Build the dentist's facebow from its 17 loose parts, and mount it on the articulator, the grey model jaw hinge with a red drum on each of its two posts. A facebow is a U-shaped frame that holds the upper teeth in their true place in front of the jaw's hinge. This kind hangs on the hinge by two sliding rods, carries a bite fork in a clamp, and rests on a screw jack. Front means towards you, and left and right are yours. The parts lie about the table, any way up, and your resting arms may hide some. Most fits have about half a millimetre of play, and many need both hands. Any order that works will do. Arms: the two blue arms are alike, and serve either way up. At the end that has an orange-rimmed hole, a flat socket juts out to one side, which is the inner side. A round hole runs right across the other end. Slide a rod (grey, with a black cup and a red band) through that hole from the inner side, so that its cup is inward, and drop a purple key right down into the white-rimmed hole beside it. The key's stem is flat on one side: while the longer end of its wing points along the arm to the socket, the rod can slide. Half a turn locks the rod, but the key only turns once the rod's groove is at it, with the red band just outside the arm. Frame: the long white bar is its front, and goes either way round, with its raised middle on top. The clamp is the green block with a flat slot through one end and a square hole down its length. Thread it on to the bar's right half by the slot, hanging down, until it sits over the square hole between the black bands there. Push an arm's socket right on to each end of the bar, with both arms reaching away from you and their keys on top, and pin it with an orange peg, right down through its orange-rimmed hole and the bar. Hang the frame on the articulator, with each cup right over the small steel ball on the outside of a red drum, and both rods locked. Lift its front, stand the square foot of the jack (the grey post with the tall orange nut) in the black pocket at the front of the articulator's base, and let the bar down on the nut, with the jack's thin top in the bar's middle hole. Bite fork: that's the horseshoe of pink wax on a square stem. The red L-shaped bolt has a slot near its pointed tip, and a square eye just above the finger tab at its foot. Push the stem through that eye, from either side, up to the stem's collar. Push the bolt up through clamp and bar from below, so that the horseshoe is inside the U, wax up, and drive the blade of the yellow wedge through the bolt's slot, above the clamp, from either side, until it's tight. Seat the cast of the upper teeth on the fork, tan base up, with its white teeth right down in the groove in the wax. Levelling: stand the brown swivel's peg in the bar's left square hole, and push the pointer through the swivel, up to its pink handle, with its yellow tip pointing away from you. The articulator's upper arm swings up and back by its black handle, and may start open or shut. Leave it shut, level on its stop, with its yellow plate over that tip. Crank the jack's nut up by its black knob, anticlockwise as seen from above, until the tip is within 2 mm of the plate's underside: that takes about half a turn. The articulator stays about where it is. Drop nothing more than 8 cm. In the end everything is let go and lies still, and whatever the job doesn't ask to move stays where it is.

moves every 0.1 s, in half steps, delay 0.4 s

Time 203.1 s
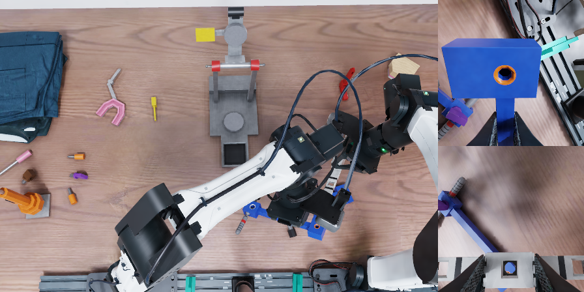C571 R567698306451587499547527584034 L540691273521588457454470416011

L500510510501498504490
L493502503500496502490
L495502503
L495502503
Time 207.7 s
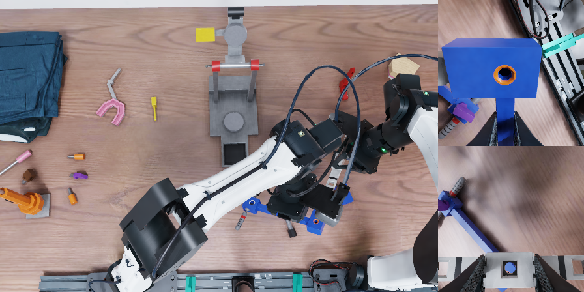C571 R567698306451587499547527584034 L540692275521588457455470416011

L504508503
L498500500
L496498497
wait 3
L508508510502502498490
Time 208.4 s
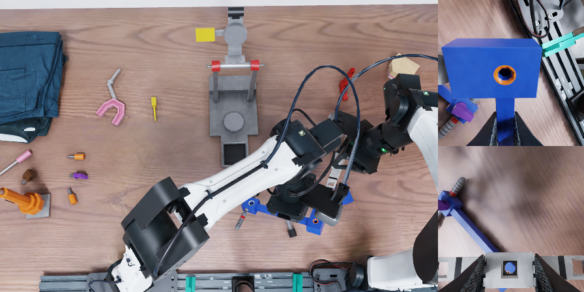C571 R567698306451587499547527584034 L539692274520588456456468416011

L517516517500504498490
L520518522
L518520522
L513518519
L513514517
L510514512
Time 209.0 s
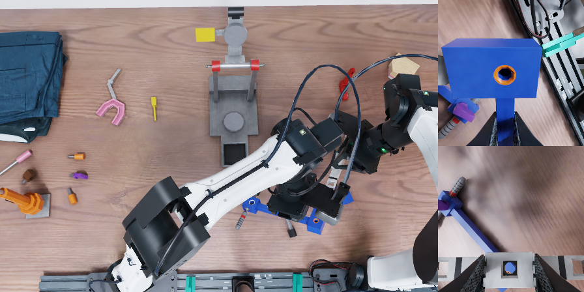C571 R567698306452587499547527584034 L541693276520588456455469416011

L506512509
L500502500500502500490
L494494497502500500490
L494494497
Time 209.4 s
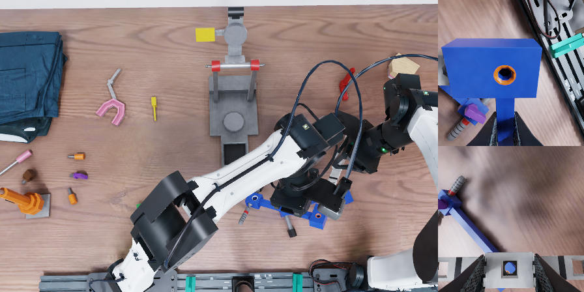C571 R567698306452588499547527584034 L542694278521588456455469416011

L494494497
L494494497
L494494497
L494494497
L494494497
L494494497
L496496497
L498498498
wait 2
L508510512498502500490
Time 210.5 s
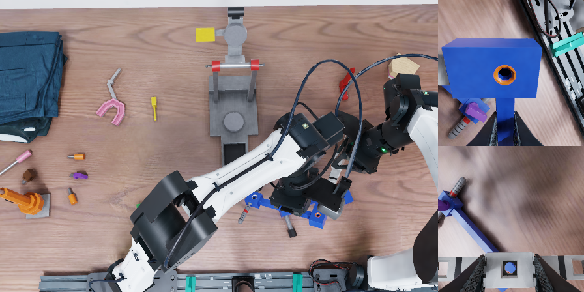C571 R567698306451587499547528584034 L541694278521588457455469416011

R500502500 L518520524498504502490
L523524531
L525526531
L519522520
L512518512
L512518510
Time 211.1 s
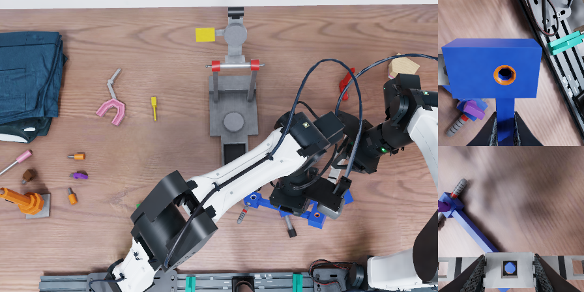C571 R567698306451587499547528584034 L542694279519588456456468416011

L512518510
L512518510
L512518510
L512518510
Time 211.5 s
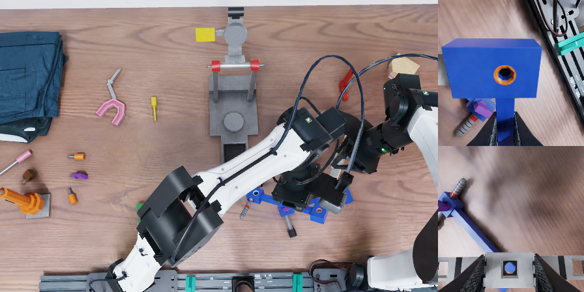C571 R567698306451587499547528584034 L542694280520588456455468416011

L511516508
L507512505
R496500497 L506510503
R496498497 L506510503
R496498497 L506510503
R496498497 L506510503
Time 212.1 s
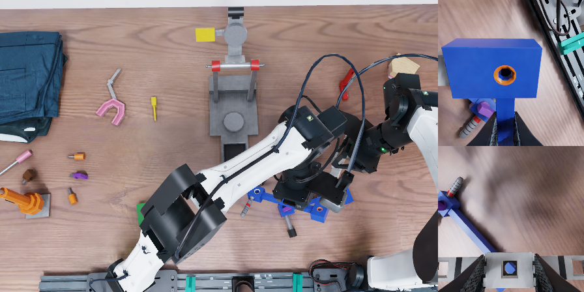C571 R567698306452588499547527584034 L543695281519588456454468417011

R496498497 L506510503
R496498497 L504510503
R496498497 L504510503
R496498497 L504510503
R496498497 L504508503
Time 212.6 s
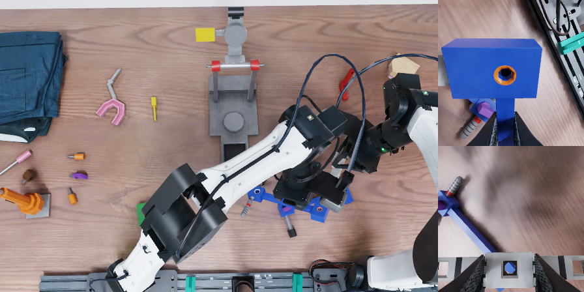C571 R567698306452588499548527584034 L543695281519587455454468417011

R496498497 L504510503
R494498497 L504508503
R494498499 L504508503
R494498497 L504508503
R494498497 L502508502
R494498497 L502508502
R494498499 L502508502
R494498499 L502506500
R494498497 L500502500500500500490
R494498499 L500500500
R494498497
R494498499
R494498499
R494498499
R494498497
R494498497
R494498499
R494498499
R494498499
R494498499
R494498497
R494498499
R496498499
R496498499
R496498499
R498500500
R500500500500500500490
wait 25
R494496497499500504490 L499498494504500503490
R487492494496502509490 L498496487507500507490
R493504493492504511490 L501508506505500507490
R499514494486508512490 L504520525505498507490
R506514487487512506490 L508524532505500505490
R502506486491510504490 L508520524506500503490
R496496487493508505490 L502512521508498503490
R491496484493508507490 L497510518508498503490
R491496484493508507490 L497510518508498503490
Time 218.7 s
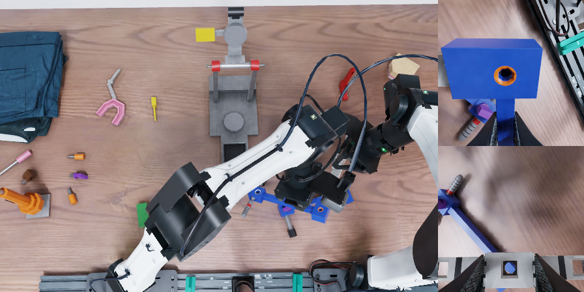C571 R569701306452587497548530582034 L544696281517587454453466418011

R491496484493508507490 L497510518508498503490
R491496484493508507490 L497510518508498503490
R491496484493508507490 L497510518508498503490
R491496484493508507490 L497510518508498503490
R491496484493508507490 L497510518508498503490
R491496484493508507490 L497510518508498503490
R491496484493508507490 L497510518508498503490
R491496484493508507490 L497510518508498503490
R491496484493508507490 L497510518508498503490
R491496484493508507490 L498508514506498503490
R491496484493508507490 L499502504502500500490
R491496484493508507490 L500500500
R491496484493508507490
R491496484493508507490
R490496486493508507490
R490496486493508507490
R490496486493508507490
R490496486493508507490
R490496486493508507490
R490496486495508507490
R490496486495508505490
R490496486495508505490
R492496486495506505490
R492494488495506505490
R492494488495506505490
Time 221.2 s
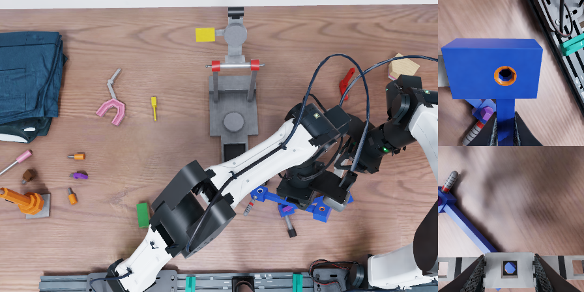C571 R569701306452587497549530582034 L545696282517587453453465419011

R492494488495506505490
R492494488495506505490
R492494488495506505490
R492494488495506505490
R492494488495506505490
R492494488495506505490 L501502504
R492494488495506505490
R494496491497506504490 L501502504
R498498498500502502490 L501502504
R500500500500500500490 L501502504
L501502504
L501502504
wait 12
R488486498502500502490 L496494497506498501490
R474472497505500507490 L494486491512496502490
R482490487495506507490 L495500507511496504490
R490508476484512509490 L497512526509494506490
R492508476484512509490 L499512526508496503490
R490508476484512507490 L500510520508498503490
R487506479486510508490 L498510520508496503490
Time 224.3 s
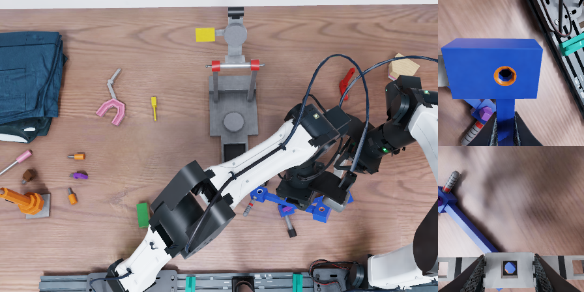C571 R569701306452587497548530582034 L544696281517587454453466418011

R489504484488510508490 L497508518508496503490
R489504484489510506490 L497508518508496503490
R489502484489510506490 L497508518506496503490
R491502484489510506490 L497508518508496503490
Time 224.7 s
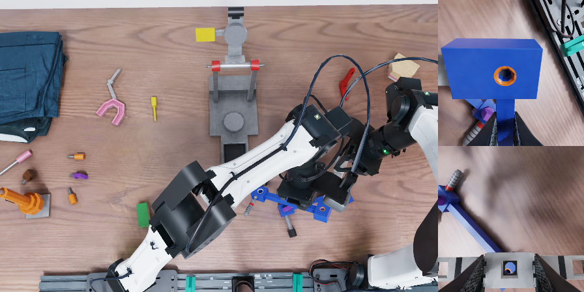C571 R569701304451587496549532581034 L545697282517587454453466418011

R490502486489510506490 L497508518508496503490
R490502486489510506490 L497508518508496503490
R490502486489510506490 L497508518508496503490
R490502486489510506490 L497508518508496503490
R490502486489510506490 L497506518506496503490
R490502486489510506490 L497508518506496503490
R490502486491510506490 L497508518506496503490
R490502486491510506490 L497506518506496503490
R490502486491508506490 L497506518506496503490
R490502488491508506490 L497506518508496503490
R490500488491508506490 L497506518508498503490
R490500488491508506490 L497506518508496503490
R490500488491508506490 L497506518508496503490
R490500488491508506490 L497506518508498503490
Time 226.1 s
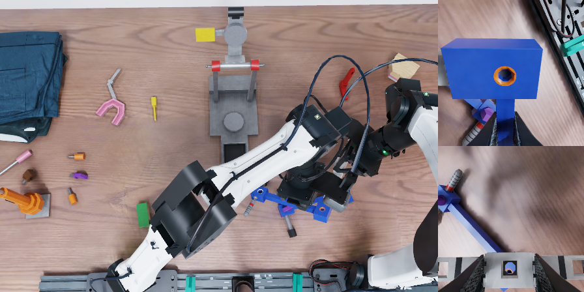C571 R569702304451587495549532581034 L545697281516587454453466419011

R490500488491508506490 L497506518508496503490
R490500488491508506490 L497506518508496503490
R490500488491508506490 L497506518508496503490
R490500488491508506490 L497506518508496503490
R490500488491508506490 L497506518508496503490
R490500488491508506490 L498504514506498503490
R490500488491508506490 L499502504502500500490
R490500488491508506490 L500500500
R490500488491508506490
R490500488491508506490
R490500488491508506490
R490500488491508506490
R490500488491508506490
R490500488491508506490
R490500488491508506490
R490500488491508506490
R490500488491508506490
R490500488491508506490
R490500488491508506490
R490500488491508506490
R492500488491508506490
R490500488491508506490
R493500493493506505490
R498500498498502502490
R500500500500500500490
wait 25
L500500500500500500514
L500500500500500500512
L498500498500500500509
R503500509 L497498495
R503500509 L495498495
R503500507 L495498495
R503500507 L495498495
R503500507 L495498495
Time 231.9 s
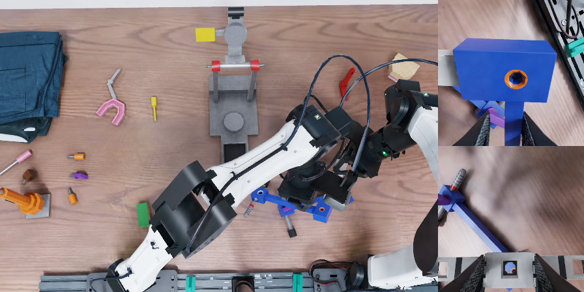C571 R568701303450587494550535579034 L545697282517588455454467418023

R503500507 L495498495
R503500507 L497498495
R503500507 L497498495
R503500507 L497498495
R501500506 L497498495
R501500506 L497498495
R501500506 L497500495
R501500506 L496498497
R501500506 L496498497
R503500505 L497498495
R503500505 L497498495
R504500503 L497498495
R504500503 L497498495
R504500503 L497498495
R504500503 L497498495
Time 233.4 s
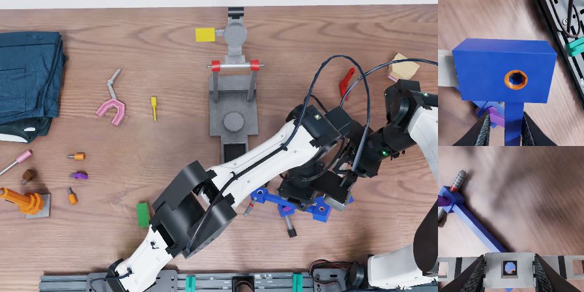C571 R568701303450586494550534580034 L545697282517588455454467418023

R504500503 L499492508498504500500
R504500503 L498484522496506501500
R504500503 L497472530
R508502501501498494490 L494470533498500498500
R537492499501508494490 L479468529505488497500
R565482498499520494490 L461466524509478497500
R590470496499530492490 L436476519510466502500
R601460504504536491490 L418476516509454504500
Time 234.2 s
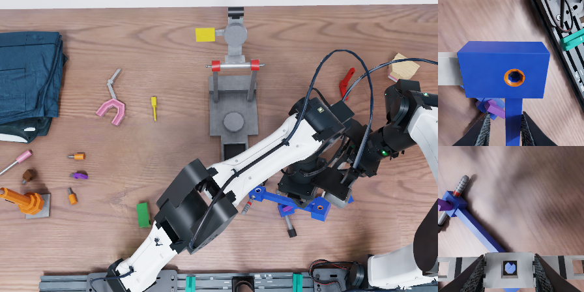C571 R567701304447585495550536579034 L544694284514588454452465419023

R591460512508530487490 L406484503507446507500
R577462512508524487490 L397494498504438509500
R554472508508514487490 L383502497502428511506
R538482505506508487490 L372504499502420511506
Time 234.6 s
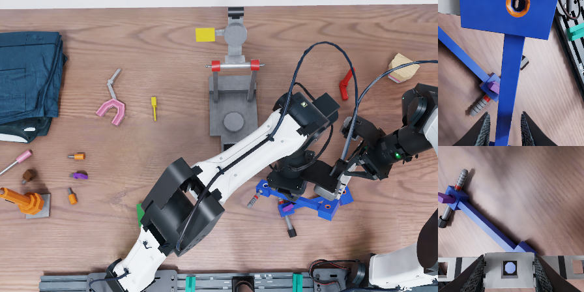C571 R576698302446584498560540569034 L537693288519590461462471412023

R530484503508502487490 L342518500500410520505
R530484503508500487490 L322540507497402530500
R526486503508500487490 L341528504500404520500
R526486503506500487490 L349516503503404515500
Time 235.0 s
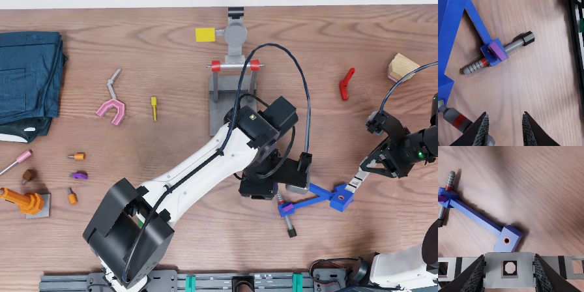C571 R581696303446584504567540562034 L523691287534590474488476404028

R526486503506502489490 L351516502506404511500
R526486503506502487490 L352520500504406511500
R526486503506500487490 L350522497502408511505
R526486503506500487490 L352522498502410511505
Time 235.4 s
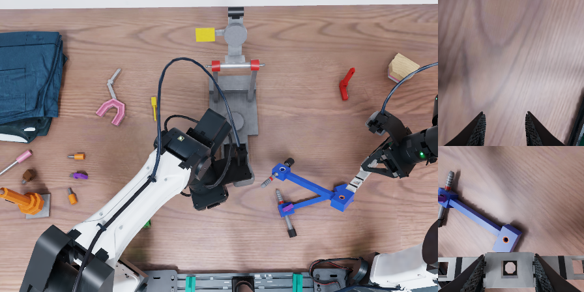C571 R582695303446584504567540563034 L494698288529595491540479411029

R526486505506500487490 L354522496502412511500
R526488505506500487490 L355522494504412511500
R524488502506500489490 L357526491500414510500
R524488502506500489490 L358530487498414510500
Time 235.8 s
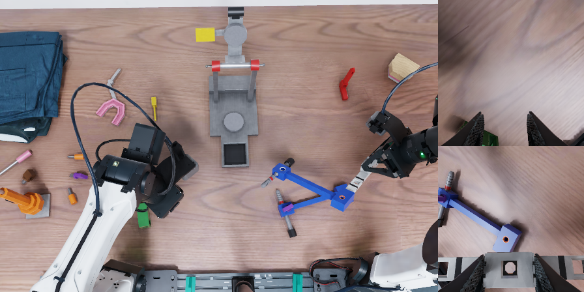C571 R582695303446584504567540563034 L469702289523597508580486441033

R524488502506500489490 L360528485499416508500
R524488502506502489490 L363530483497416506500
R524488502506502489490 L372520491501422506500
R522490502506500489490 L378508498503426507500
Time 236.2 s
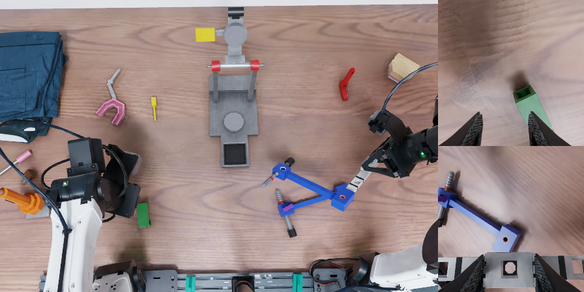C571 R582695303446584505567540563034 L444706291510597520599493486034

R520492502504500489490 L403502499503440505500
R520492502504500489490 L420498502503450505500
R520492502504500489490 L451494503504468503500
R518492501504500489490 L473492503504480501500
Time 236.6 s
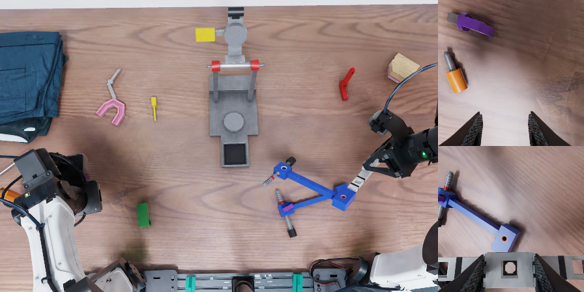C571 R583695303446584506567539563034 L422710291495597523596498528034

R515492505506498489490 L496494499503490496500
R509494506506496491490 L511498496503494494500
R507496505506496491490 L511500496503494494500
R507498505503498492490 L509500496501494494500
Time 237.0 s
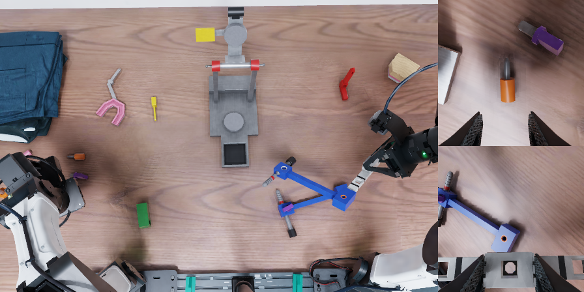C571 R583695303447585506568538563034 L413711291489597522589500545034

R509498506503498492490 L509498496503494494500
R509498506503498492490 L509498497503494494500
R509498506503498492490 L509498496503496494500
R509498506503498492490 L509498496503496494500
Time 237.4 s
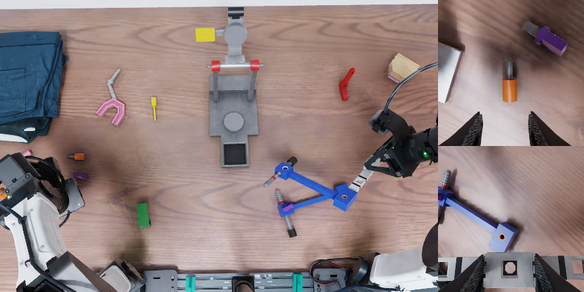C571 R583694303448585506568537564034 L413712290489597522589499546034

R509498504503498492490 L509498497503496496500
R508498503503498494490 L509498496503496494500
R504498503 L509498496503496494500
R504498503 L509498497503496496500
R502498502 L509498497503496496500
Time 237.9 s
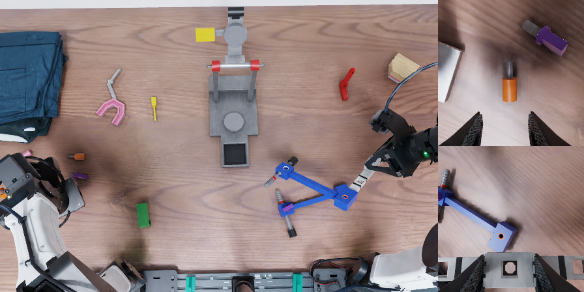C571 R584694303449586506568536564034 L413712290489597522589499546034

L509498497503496496500
L509498497503496494500
L509498497503496494500
L507498497503496496500
L507498497
L509516504501496492500
L510536510502494488500
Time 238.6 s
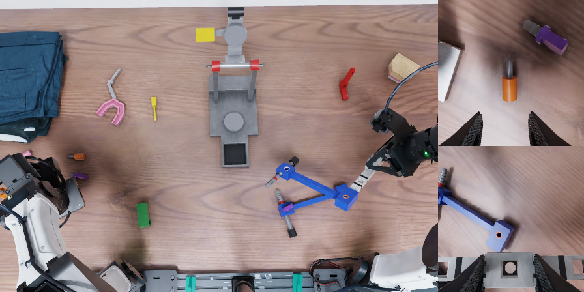C571 R584694303450586506568535564034 L413712290489597522588499547034

L513548517501498486500
L520554514499500486500
L516544511498500489500
L517534509499500492500
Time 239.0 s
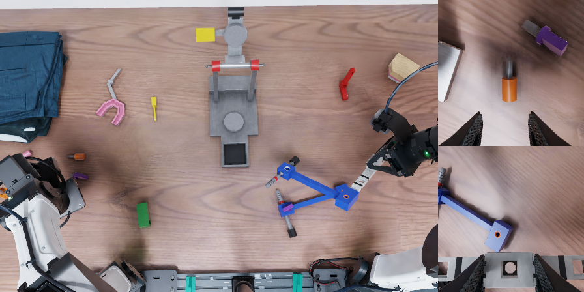C571 R585694303450586507568534564034 L413713291489597524588499548034

L515526505499500492500
L514522502499500492500
L514518502499500492500
L514514502499500494500
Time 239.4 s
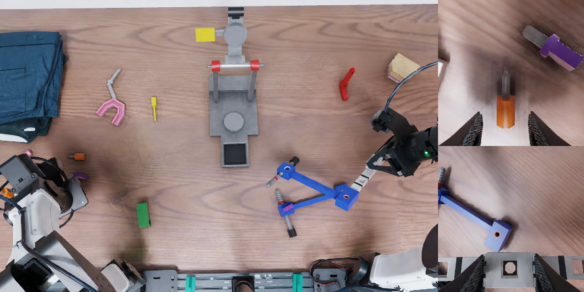C571 R584694304450587507568534565034 L413720293491597523588497548034

L514512502499500494500
L514510502499500494500
L505504497498500498500
L495498495500500502500
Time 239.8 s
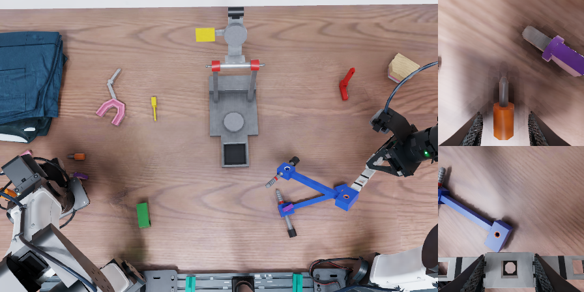C571 R584694304450587507568534565034 L413721293491597523587496549034

L495498495
L497498495
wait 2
L498498498500500500494
L498498498500500500494
L498498498500500500488
L498498498500500500488
L498498498500500500488
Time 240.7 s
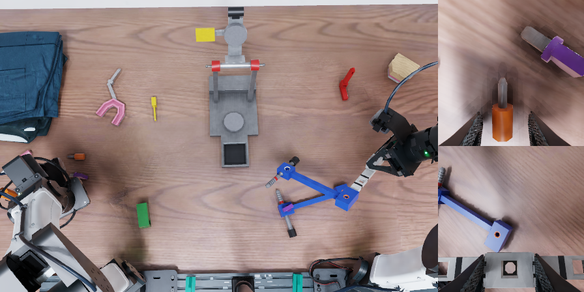C571 R584694304450587507568534565034 L413721293491597523588496548031

L498498498500500500490
L498498498500500500492
L500498498500500500492
L500498500500500500495
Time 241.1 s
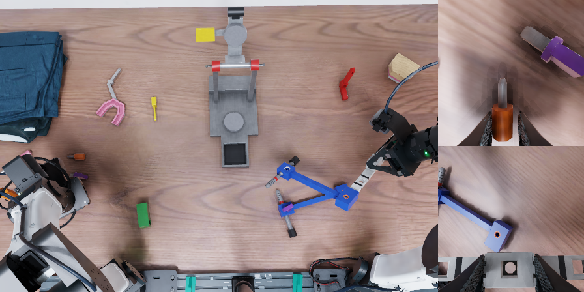C571 R584694304450587507568534565034 L413721293491597523588496548015

L500498500500500500495
L500498500500500500504
hold
hold
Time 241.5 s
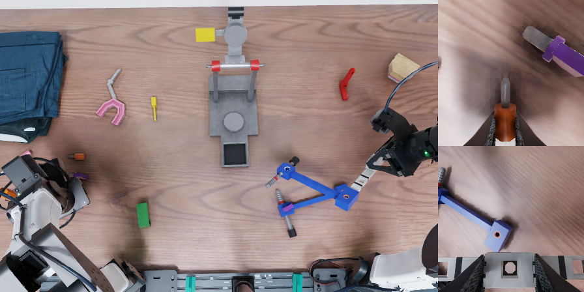C571 R584694304450587507568534565034 L413721293491597523588496548013

hold
R467506494505506507490 L495468505502500502500
R433514488510512512490 L490436512503500505500
R390518478517518519490 L497418526510500500500
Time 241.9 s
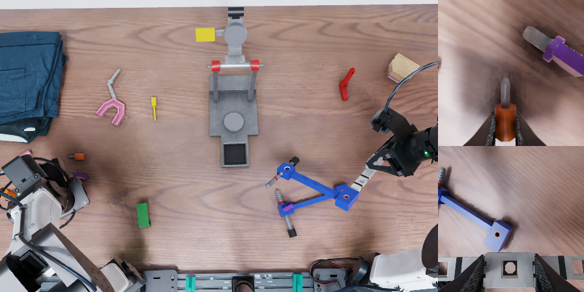C571 R584694304450587507568534565034 L413721293491597523588496548014

R367520474518522526490 L507414538515500495500
R358520476520526526490 L548420527511498474500
R361524473517530528490 L578422518508494455500
R367528470511534528490 L608422521505488438500
R378534468505536527490 L626424525501484427500
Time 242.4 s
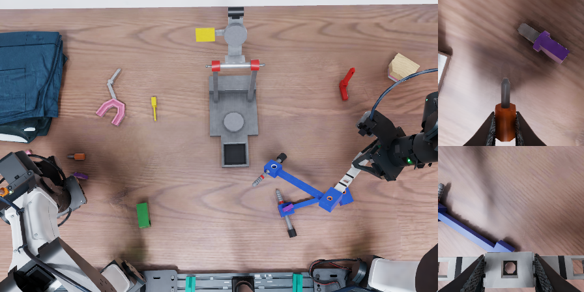C571 R572696305450583524568520570034 L414712293493597522588495548014

R393540473502538525490 L640428525492476421500
R410546480500540520490 L644430524484472418500
R423554488499542514490 L646436522472468418500
R430558495503544509490 L647438520462466418500
